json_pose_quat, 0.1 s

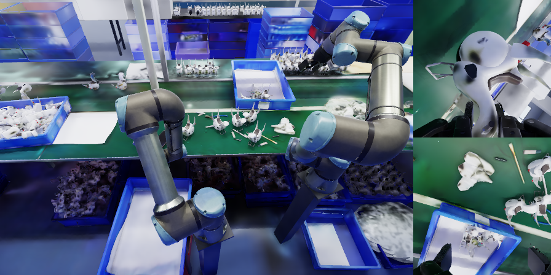R 374 -364 425, 48 1 -88, 1 100 1, 88. L 665 438 102, 94 -11 -32, 33 55 77, 27. Camera -342 450 927, 66 -26 -71, -37 -93 0
{"right": {"position": [0.374, -0.364, 0.425], "rotation": [0.246, 0.006, 0.969, 0.005], "gripper": 0.088}, "left": {"position": [0.665, 0.438, 0.102], "rotation": [0.533, 0.410, 0.702, 0.234], "gripper": 0.027}}

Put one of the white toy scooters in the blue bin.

{"left": {"position": [0.665, 0.438, 0.119], "rotation": [0.534, 0.410, 0.701, 0.235], "gripper": 0.000}}
